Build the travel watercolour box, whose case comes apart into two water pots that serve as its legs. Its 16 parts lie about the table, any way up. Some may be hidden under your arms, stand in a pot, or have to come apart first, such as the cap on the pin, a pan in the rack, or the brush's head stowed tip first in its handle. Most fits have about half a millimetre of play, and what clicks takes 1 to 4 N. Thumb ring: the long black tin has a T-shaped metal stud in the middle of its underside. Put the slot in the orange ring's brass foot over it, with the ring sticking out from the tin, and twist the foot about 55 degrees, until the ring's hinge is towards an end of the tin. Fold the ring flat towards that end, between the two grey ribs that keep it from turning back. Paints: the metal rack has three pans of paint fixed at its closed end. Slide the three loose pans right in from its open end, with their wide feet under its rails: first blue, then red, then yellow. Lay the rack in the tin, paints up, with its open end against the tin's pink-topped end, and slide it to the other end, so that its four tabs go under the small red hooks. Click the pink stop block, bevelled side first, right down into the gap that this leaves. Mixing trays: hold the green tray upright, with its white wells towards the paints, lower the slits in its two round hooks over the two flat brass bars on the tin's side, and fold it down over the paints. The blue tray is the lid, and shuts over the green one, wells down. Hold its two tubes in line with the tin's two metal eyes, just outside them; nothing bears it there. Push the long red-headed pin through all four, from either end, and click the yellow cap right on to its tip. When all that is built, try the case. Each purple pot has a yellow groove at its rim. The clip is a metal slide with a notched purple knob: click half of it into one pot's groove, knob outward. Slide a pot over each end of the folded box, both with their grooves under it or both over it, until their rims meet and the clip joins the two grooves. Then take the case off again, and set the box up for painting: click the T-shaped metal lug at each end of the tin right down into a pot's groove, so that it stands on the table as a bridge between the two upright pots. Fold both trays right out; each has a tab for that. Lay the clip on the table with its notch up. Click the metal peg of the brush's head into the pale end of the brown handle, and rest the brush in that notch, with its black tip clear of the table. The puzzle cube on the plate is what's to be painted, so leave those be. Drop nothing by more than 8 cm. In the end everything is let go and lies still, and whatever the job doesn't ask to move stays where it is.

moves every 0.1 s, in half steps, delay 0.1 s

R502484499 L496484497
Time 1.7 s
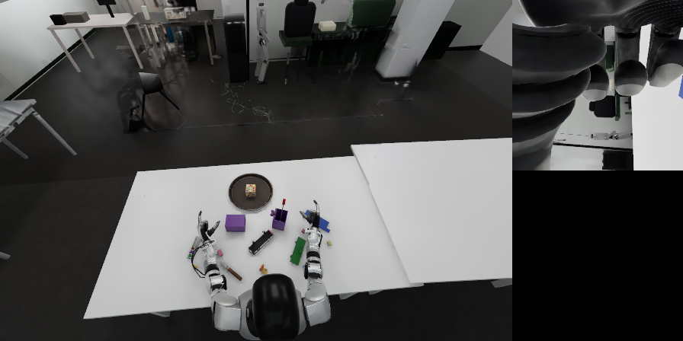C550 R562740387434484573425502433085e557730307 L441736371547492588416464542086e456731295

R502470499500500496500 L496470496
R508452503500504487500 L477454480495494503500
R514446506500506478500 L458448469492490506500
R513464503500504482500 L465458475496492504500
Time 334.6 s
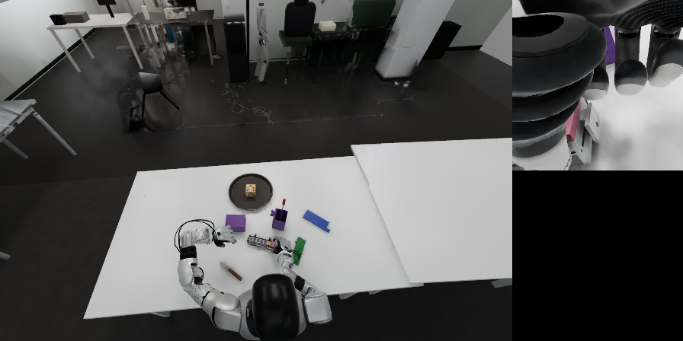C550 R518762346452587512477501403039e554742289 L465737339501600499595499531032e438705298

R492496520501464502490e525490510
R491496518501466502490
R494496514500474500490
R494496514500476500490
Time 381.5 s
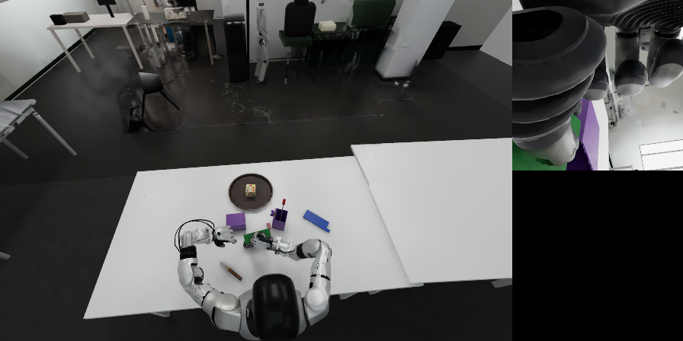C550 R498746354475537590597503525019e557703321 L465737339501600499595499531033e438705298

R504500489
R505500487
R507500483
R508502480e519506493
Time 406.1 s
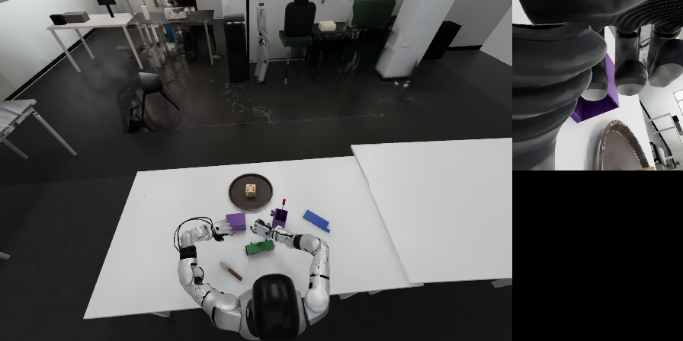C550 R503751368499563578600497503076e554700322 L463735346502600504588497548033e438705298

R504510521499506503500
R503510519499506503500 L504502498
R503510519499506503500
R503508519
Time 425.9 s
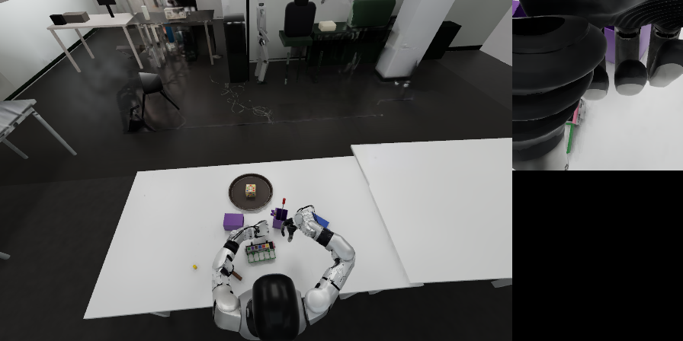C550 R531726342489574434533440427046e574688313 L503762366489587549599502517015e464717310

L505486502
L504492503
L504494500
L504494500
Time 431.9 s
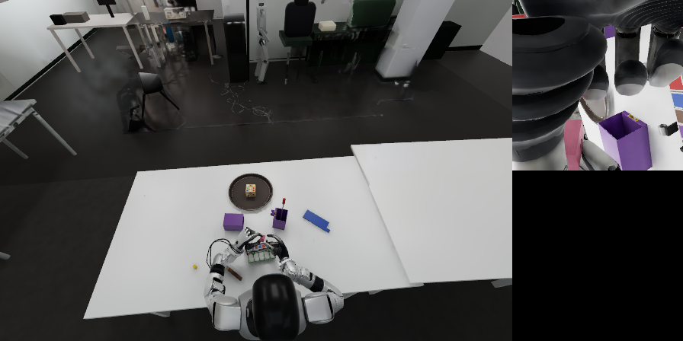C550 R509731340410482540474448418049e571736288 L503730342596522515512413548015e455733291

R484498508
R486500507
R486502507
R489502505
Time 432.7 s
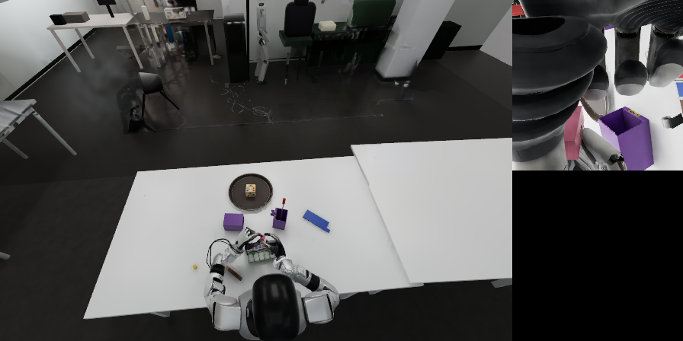C550 R506730341410482540474448419039e568737290 L503730342596522515512413548015e455733291

R498500501499500503474
R498500501498500501475
R498500501498500501475
R500500500498500501475
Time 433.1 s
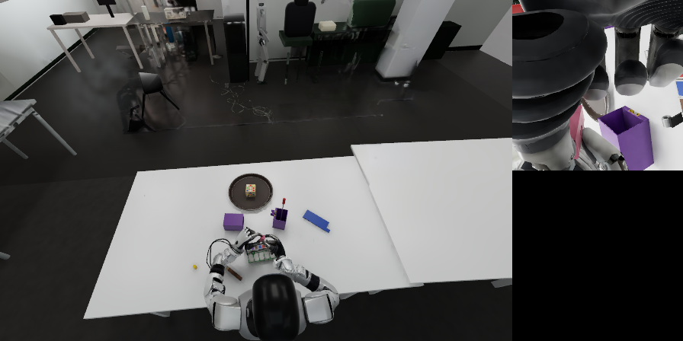C550 R506730341410482540474448419028e567737290 L503730342596522515512413549015e455733291

hold
hold
hold
hold
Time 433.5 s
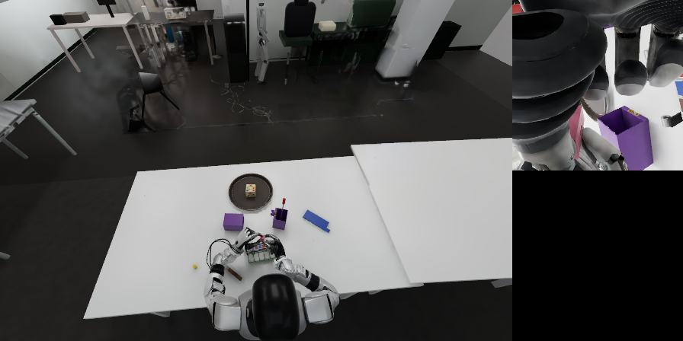C550 R506730341410482541474447419028e567737290 L503730342596522515512414549015e455733291

L502500499500500500520
L500500500500500500520
L490498498500500500513
L479498499
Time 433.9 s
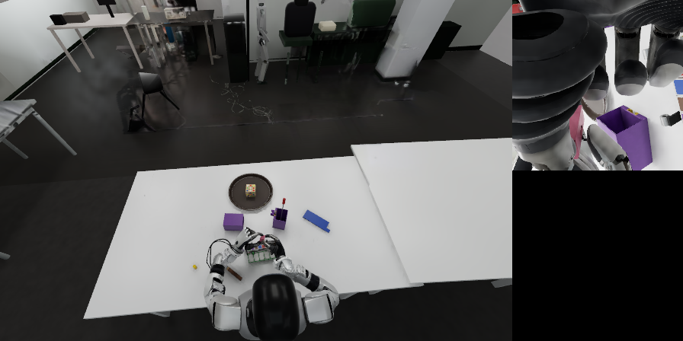C550 R506730341410482541474447419028e567737290 L503730342596522515512413548027e454733291

L473496500
L479498502
L480498501
L480498501
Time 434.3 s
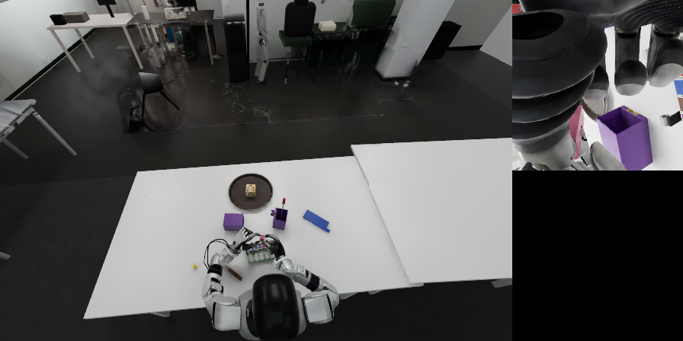C550 R506730341410482541474447419028e567737290 L500729341597522514512413548028e453732291

L479500502
L479500502
L479500502
L483498502
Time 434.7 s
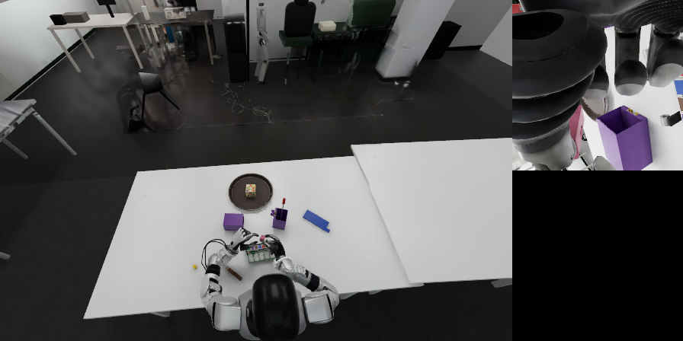C550 R506730341410482541474447419028e567737290 L497729341597522514513413548028e452731290

L490498503
L495502503
L495502503
L496502504
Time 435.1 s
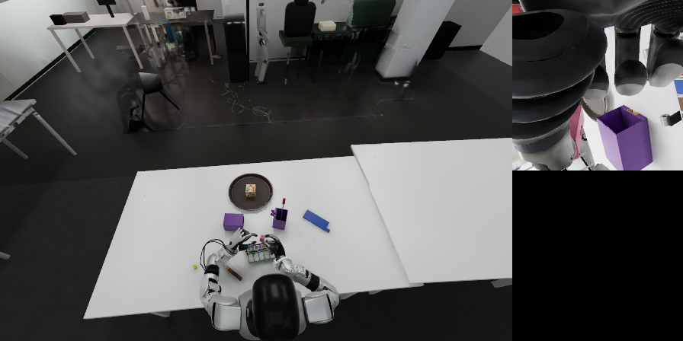C550 R506730341410482541474447419028e567737290 L496728341597521514512413548028e451731290

L496502504
L496502502
L496502502
hold
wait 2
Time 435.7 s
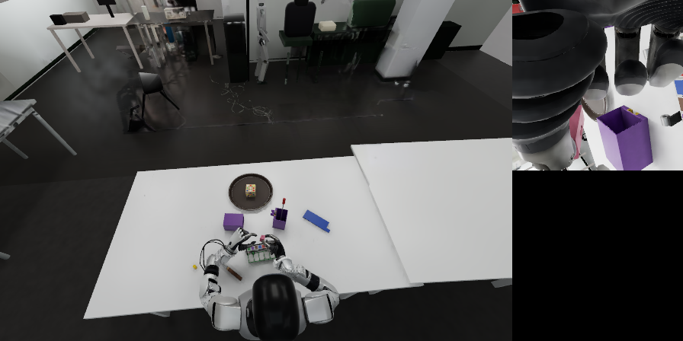C550 R506730341410482541474447419028e568737290 L496729341596522515512414549028e450731290

R503504501501496493490 L484496499
R503508501502494486490 L469494495
R505508502505488475490 L455496495498490501500
R505510502505484469490 L452496497496480502500
R505512502505480464490 L462498499496478502500
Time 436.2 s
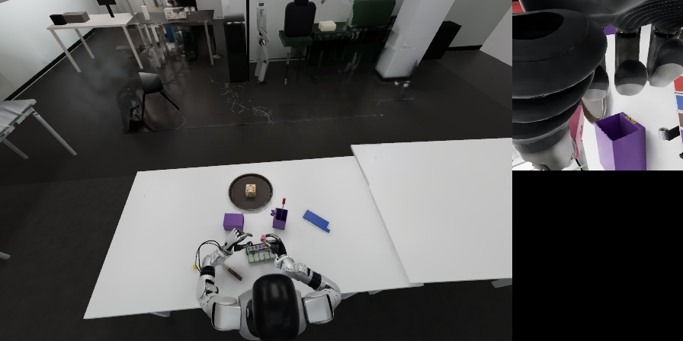C550 R507731342407491536472453416028e570734292 L490729341595524518511415551028e448730288

R504512500505480464490 L471496501499480503500
R505512502506480462490 L486496503499488503500
R507512501506480462490 L492496502
R506514499505480460490 L498496501
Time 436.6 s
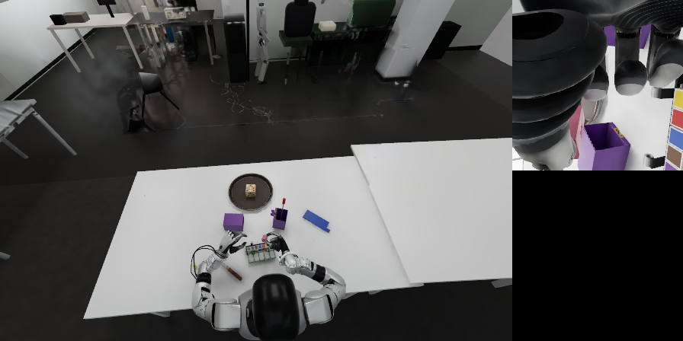C550 R508732343404511525473465411028e574728298 L485729341593526528507416553028e445731282

R509516500505482460490
R507516501505482460490
R508516503505482460490
R511518504505482460490
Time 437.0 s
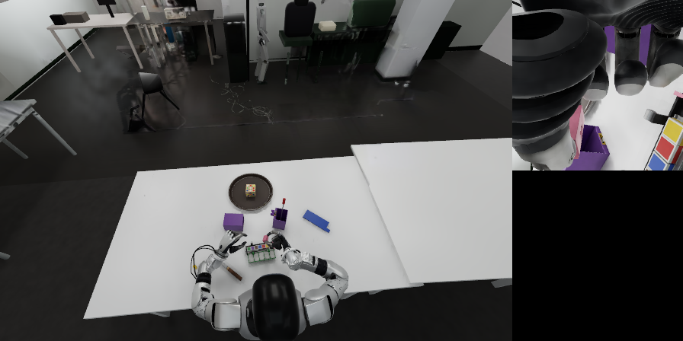C550 R509734343407534514477476406028e575721303 L485729341592526528507416553028e445730282

R513520503505482460490
R513520505506482459490
R512518507508484458490
R514518511508484458490
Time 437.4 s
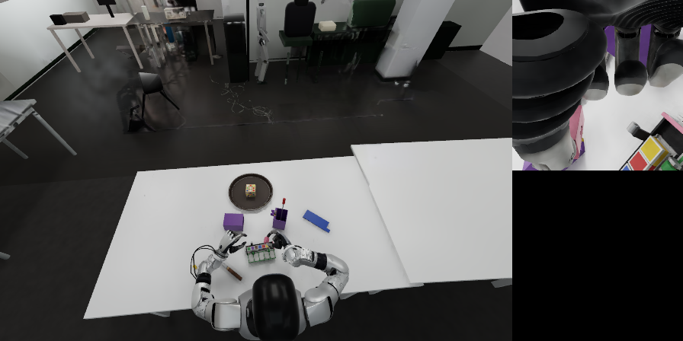C550 R510736342416555505485485402028e575715307 L485729341592526528507416553028e445730282

R513518509508484458490
R514520511508484458490
R514520511510484457490
R514522511511484459490
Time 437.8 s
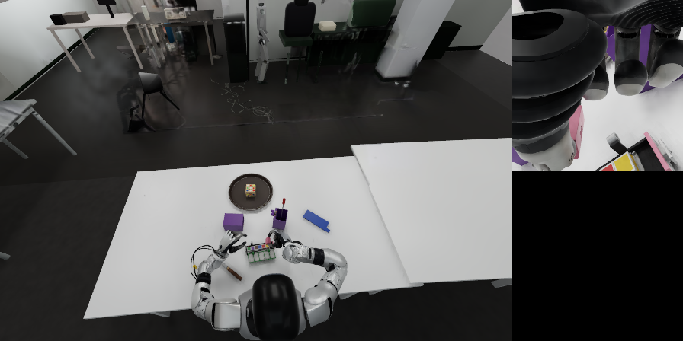C550 R512739343432573499495493400028e573710311 L485729341592526528507416553028e445730282

R514524511511484459490
R515528513511486459490
R515530513511486459490
R513532513509486464490
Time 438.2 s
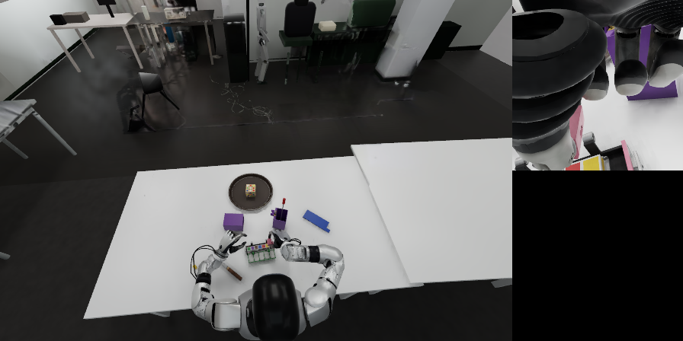C550 R513743343452588496506499400028e569707315 L485729341592526528507416553028e445730282

R513528513507490470490
R511524513508492476490
R508512512506498486490
R506508513505500493490
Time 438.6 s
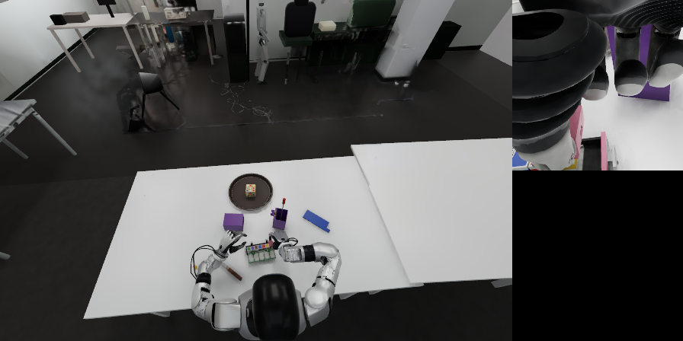C550 R515749343468595496514500401028e566705317 L485729341592526528507416553028e445730282

R504508512504500496490
R502510513504500496490
R502510513504500496490
R502510513504500496490
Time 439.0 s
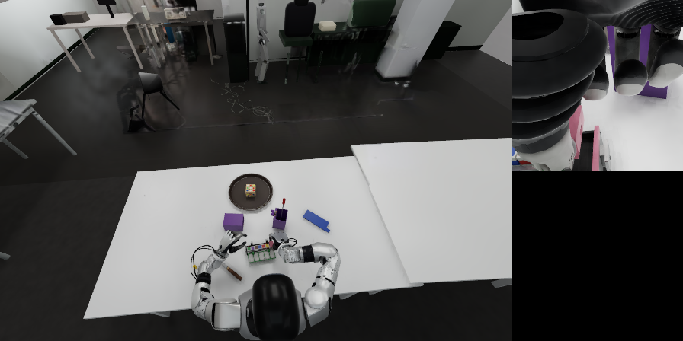C550 R515751344472596496515500401028e566706317 L485729341592526528507416553028e445730282

R501506511
R501500511
R501496511
R501496511
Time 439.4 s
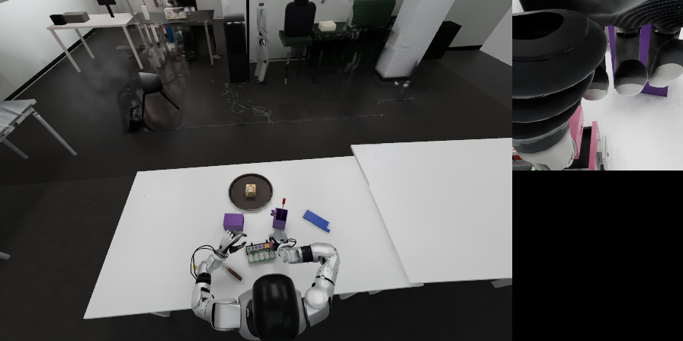C550 R515753344473596496516501401028e565706317 L485729341592526528507416553028e445730282

R503496510
R501496511
R499496507
R501496506
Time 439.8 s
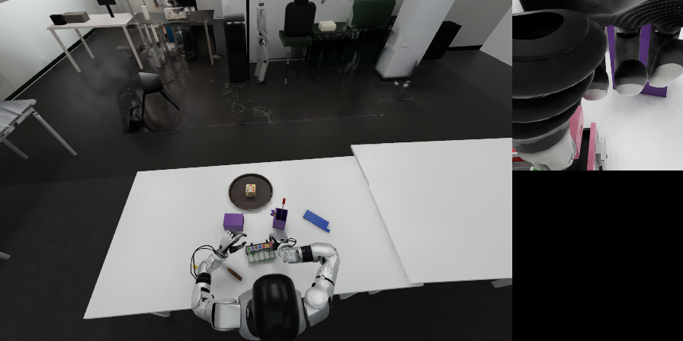C550 R516753344473596497516501401028e565706317 L485729341592526528507416553028e445730282

R500496504e497490504
R501496502
R501502497
R503504496
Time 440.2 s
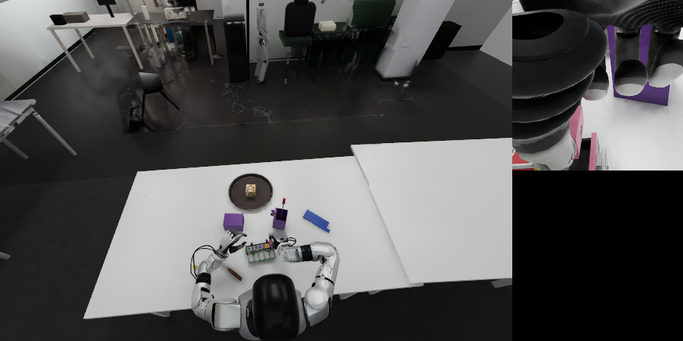C550 R515752345473596499516503401028e565705318 L485729341592526528507416553028e445730282

hold
hold
hold
hold
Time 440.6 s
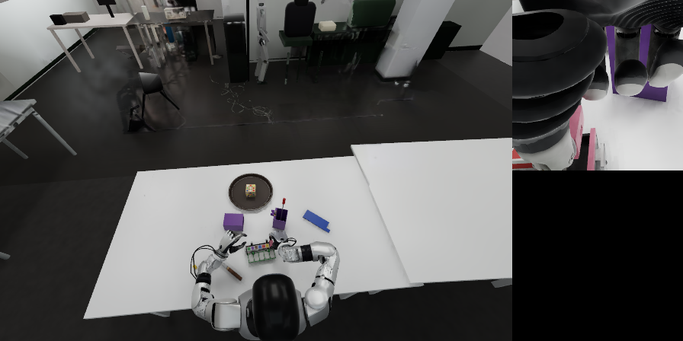C550 R516752345473596498515502401028e565705318 L485729341592526528507416553028e445730282

hold
hold
R498504501501502502490
R498510501
R497514499
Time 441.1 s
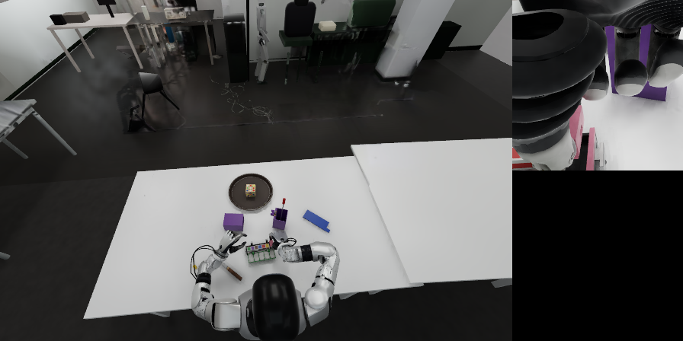C550 R516753345473596498515502401028e565705318 L485729341592526528507416553028e445730282

R497514499
R497512499
R498510501
R498508501
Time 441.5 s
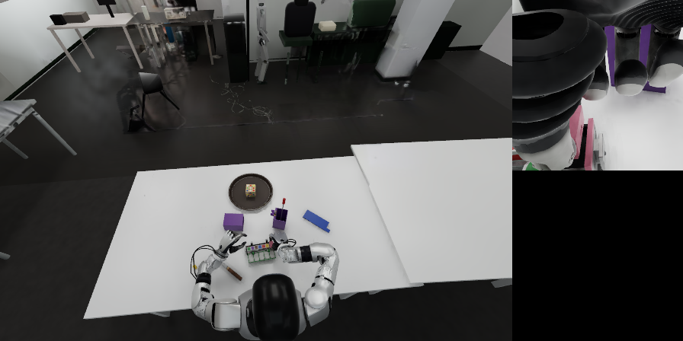C550 R516755345473596498514502401028e564707318 L485729341592526528507416553028e445730282

R501508502
R503508501
R503508501
R502508499
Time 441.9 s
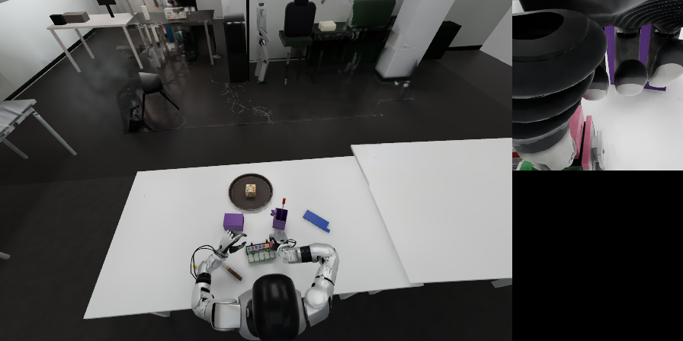C550 R516756345472596498514502401028e564707317 L485729341592526528507416553028e445730282

R500508500
R500508500
R498508501
R499508498
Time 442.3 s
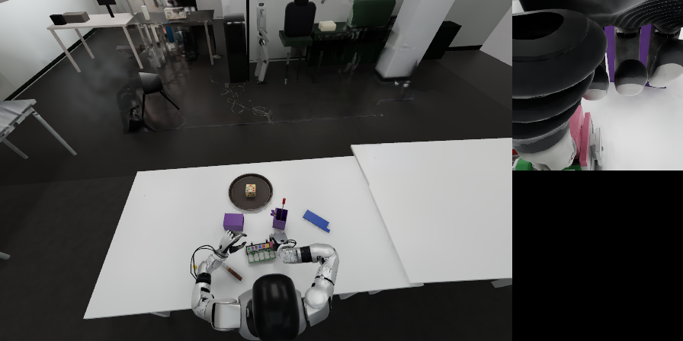C550 R516757345472596498514502401028e565707317 L485729341592526528507416553028e445730282

R499508498
R500506500
R500506500
R500506500
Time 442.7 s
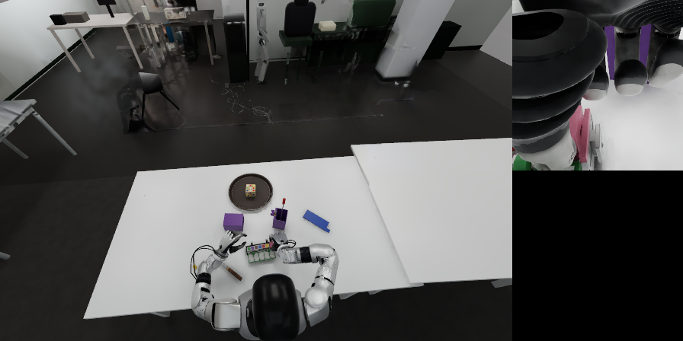C550 R516758345472596498514502401028e564708317 L485729341592526528507416553028e445730282

R499504498
hold
hold
hold
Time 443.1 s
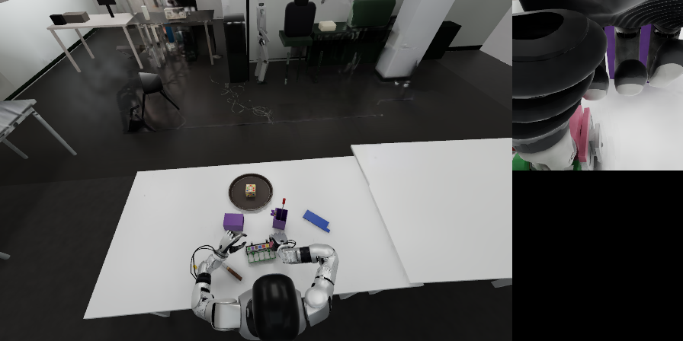C550 R516758345472596498514502401028e564708317 L485729341592526528507416553028e445730282

hold
hold
hold
R499502498
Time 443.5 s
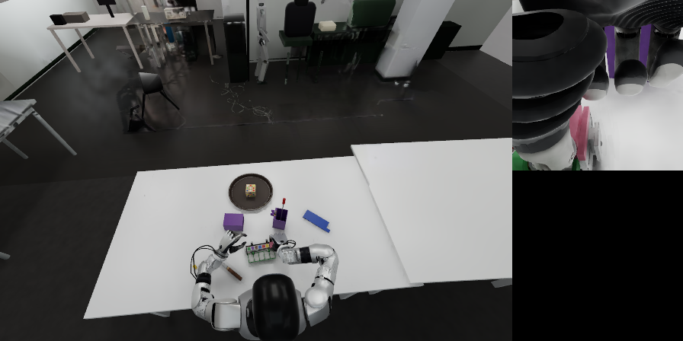C550 R516758345473596498514502401028e564708317 L485729341592526528507416553028e445730282

R500506500
R500508500
R500510500
R501510497
R502510495
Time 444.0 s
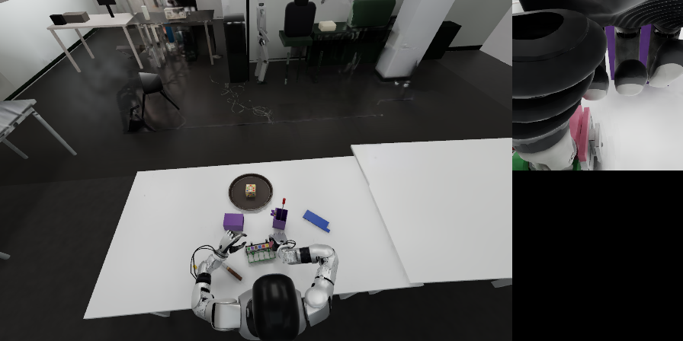C550 R515758346472596500515504401028e564709317 L485729341592526528507416553028e445730282

R502510495
R502510495
R504510494
R504510494
R504510494
R504510494
R504510494
R504508494
R504510494
R504510494
R504510494
R504510494
R504510494
R504506494
R504502494
R504498494
R503494496
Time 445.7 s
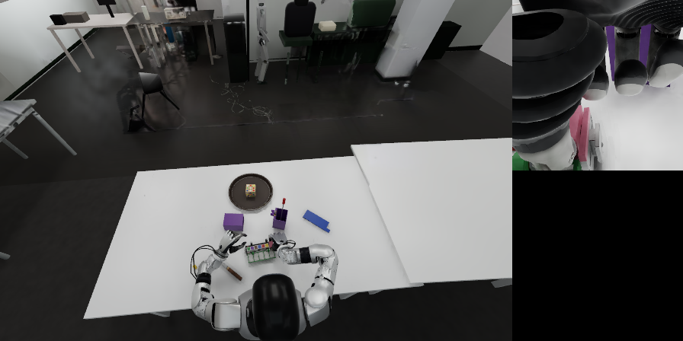C550 R515758346472596500515504401028e564709317 L485729341592526528507416553029e445730282

R503492496
R502490499
R501490502
R500490504
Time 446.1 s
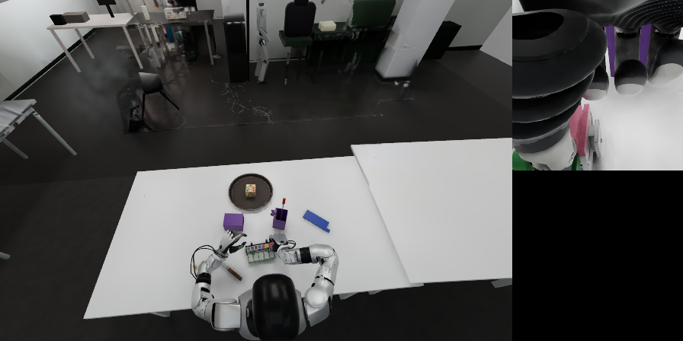C550 R516758345473596498515502401028e564708317 L485729341592526528507416553029e445730282

R498490505
R500490504
R500492504
R499494503
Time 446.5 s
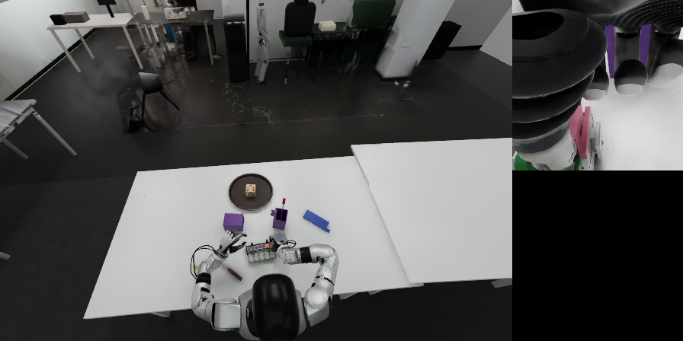C550 R516758345473596497515501401028e564708317 L485729341592526528507416553029e445730282

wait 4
R500504500
R500508500
R500508500
R500510500
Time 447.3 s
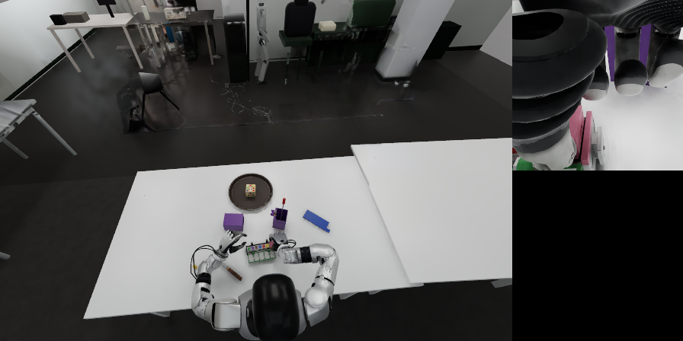C550 R516757345472596498514502401028e564708317 L485729341592526528507416553029e445730282

R502510499502500499514
R502508499502500499508
R501502497500500500505
R501498497
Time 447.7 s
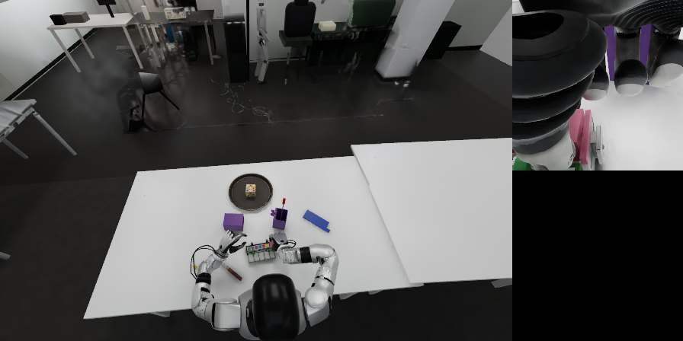C550 R516758345472596499514503401030e564708317 L485729341592526528507416553029e445730282

R501488497
R499480498
R499476498
R499478498
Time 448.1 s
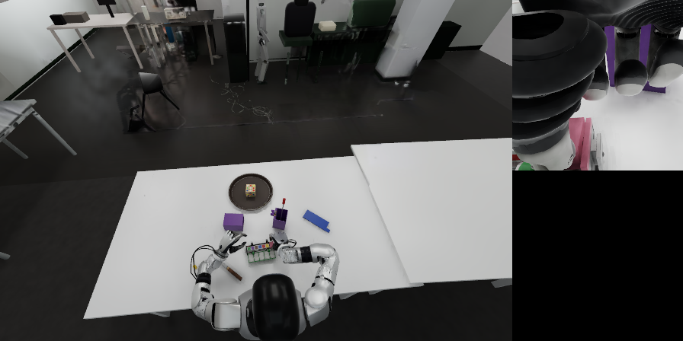C550 R516755346472596499514503401030e565707317 L485729341592526528507416553029e445730282

R494486501500500500469
R487494502500500500469
R490500503500500500494
R496502504
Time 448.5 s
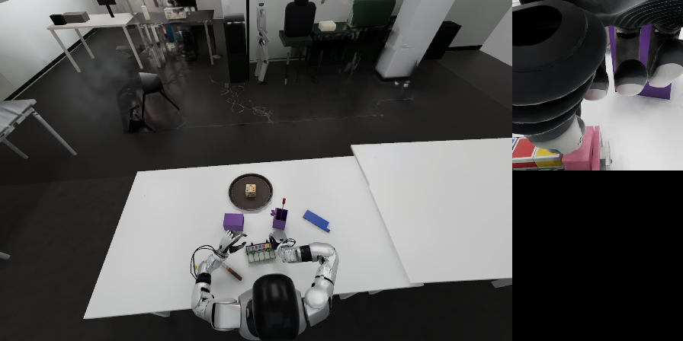C550 R514753345472596499515503401000e564706318 L485729341592526528507416553029e445730282

R499502503
hold
hold
hold
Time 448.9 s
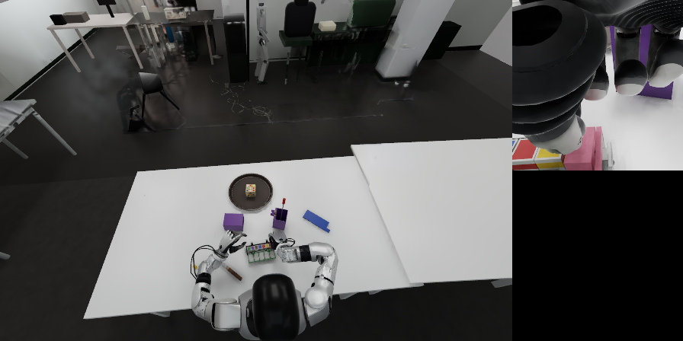C550 R514753346472596499514503401000e563706318 L485729341592526528507416553029e445730282

hold
R501512502
R501520502
R501518502
R500516500
R499518498
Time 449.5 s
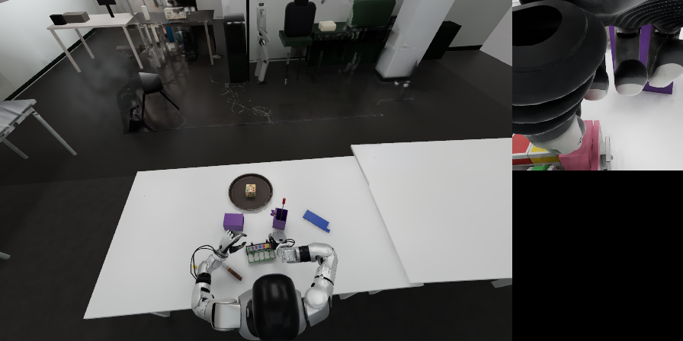C550 R514756346472596499514503401000e563708318 L485729341592526528507416553029e445730282

R499516498
R500514500
R502514499
R502516499
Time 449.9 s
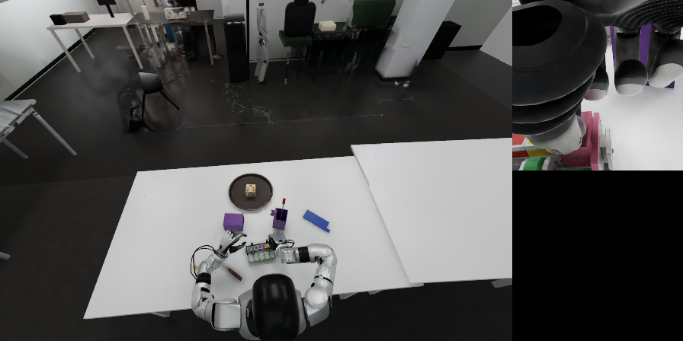C550 R514758346472596500514504401000e563709318 L485729341592526528507416553029e445730282

R502518495
R504518494495500498500
R505518491494500496500
R505518488492500497500
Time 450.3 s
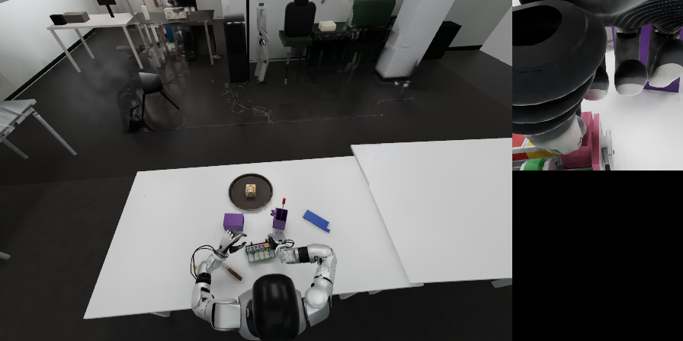C550 R513758347470596502514507401000e563709318 L485729341592526528507416553029e445730282

R505518488491500495500
R505518488492500497500
R507518488491500495500
R505516488492500497500
R507518488493500495500
R507518488493500495500
R507518488491500495500
R505516488492500497500
R505518488492500497500
R507518488492500497500
R507516488492500497500
R507518488493500495500
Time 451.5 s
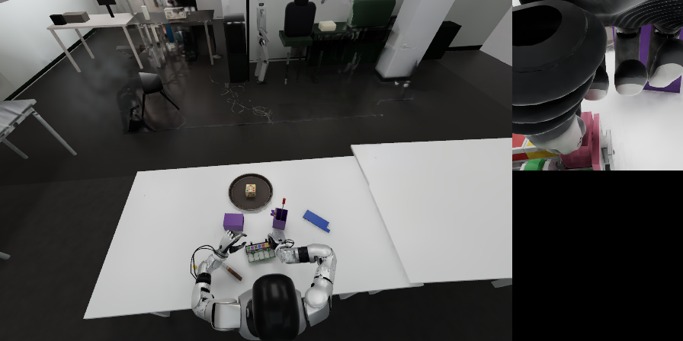C550 R513758347470595502514507401000e563709318 L485729341592526528507416553029e445730282

R507518488493500495500
R507518488493500495500
R505516488492500497500
R507516488492500497500
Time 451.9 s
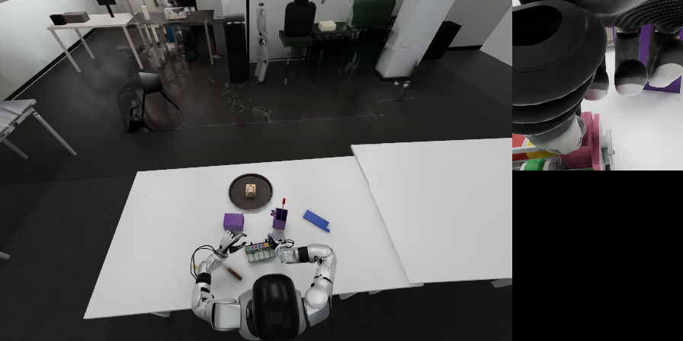C550 R513758347470595502514507401000e563709318 L485729341592526528507416553029e445730282

R507506488491500495500
R507494488491500495500
R507480488493500495500
R503468492
R498474496
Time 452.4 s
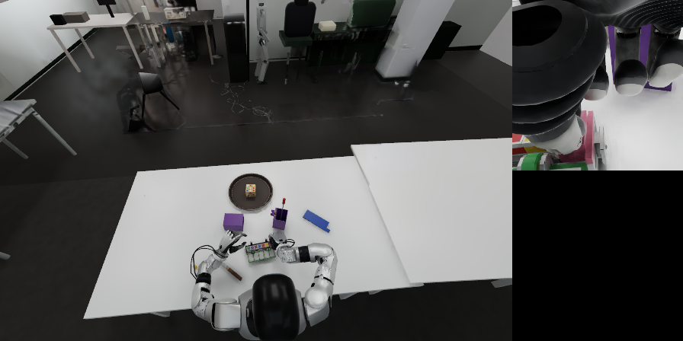C550 R514756346473596499514503401000e563708318 L485729341592526528507416553029e445730282

R498488496
R498498496
hold
hold
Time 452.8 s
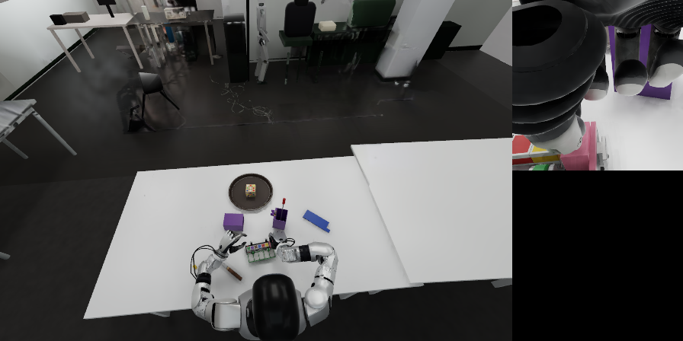C550 R514754346473596499514503401000e563706318 L485729341592526528507416553029e445730282

hold
hold
hold
hold
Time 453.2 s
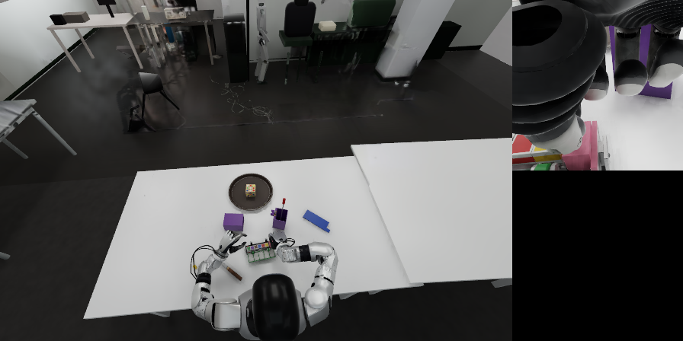C550 R514754346473596499514503401000e563706318 L485729341592526528507416553029e445730282

hold
R503486501 L500494500502502508500
R504472500 L499488498501504515500
R531468500506500504524 L497476495502506526500
R555474499512500505524 L497466495503508532500
